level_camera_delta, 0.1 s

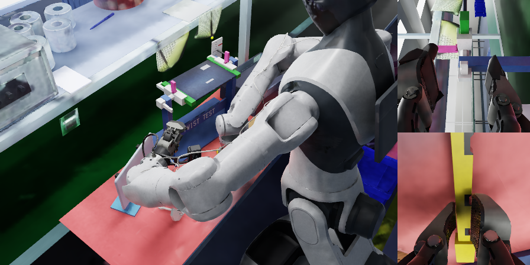R 110 1118 955, -2 100 2, -97 -1 -23, 14. L -64 842 881, 41 0 91, 0 100 0, 44. Camera 1140, 0 69 72, 100 0 0

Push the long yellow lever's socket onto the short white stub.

R489453497494497511486 L500500500500500500499
